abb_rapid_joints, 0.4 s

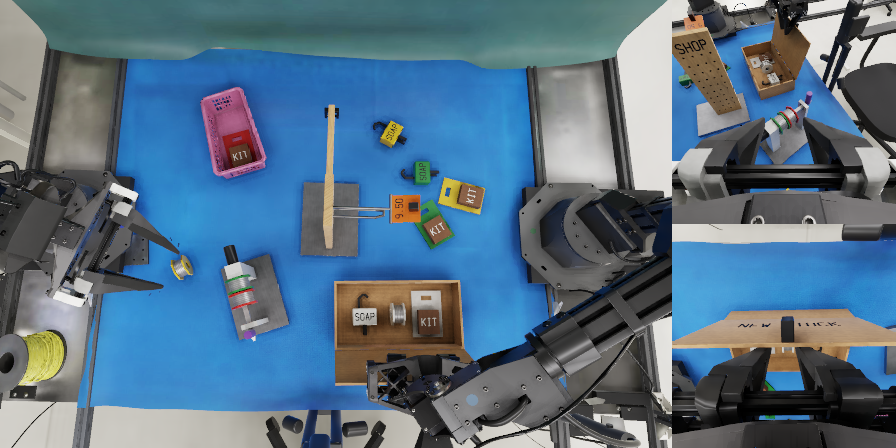R joints 36 11 4 1 74 -55, -232 -140 151, 1 -2 -100, -1 100 -2, 26. L joints -19 -57 62 -4 16 3, -94 213 248, -31 -84 -44, -94 35 1, 43. Camera -132 -15 771, 19 0 -98, 2 -100 1
T_ROB_R: MoveAbsJ [36.1,10.7,4.2,0.7,74.5,-55.1], vmax, fine, tool0;
T_ROB_R: g_MoveTo 25.8;
T_ROB_L: MoveAbsJ [-18.9,-56.8,62.3,-3.9,15.6,3.5], vmax, fine, tool0;
T_ROB_L: g_MoveTo 42.8;

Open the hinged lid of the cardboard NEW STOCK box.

T_ROB_R: MoveAbsJ [36.6,10.2,3.6,0.7,73.5,-55.0], vmax, fine, tool0;
T_ROB_R: g_MoveTo 26.0;
T_ROB_L: g_MoveTo 42.6;
